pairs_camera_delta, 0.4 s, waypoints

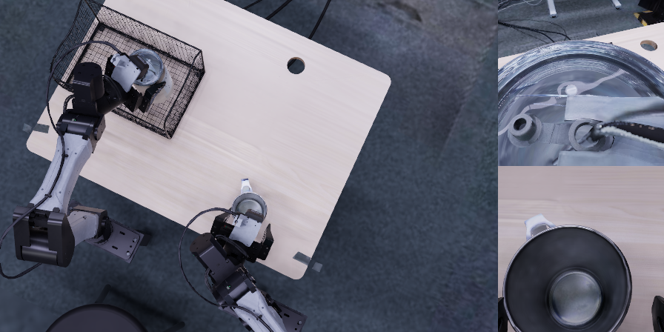R -2 132 1388, 28 -61 75, 93 37 -4, 97. L -238 -218 1350, 60 -54 60, 72 68 -11, 87. Camera 1496, 0 -16 -99

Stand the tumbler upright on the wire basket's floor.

R: position x=+3 y=-13 z=+29 rotation rx=-2.1 ry=+0.3 rz=-3.1 grip=+1 | L: position x=-5 y=+7 z=+52 rotation rx=-1.9 ry=-0.8 rz=-3.3 grip=-24
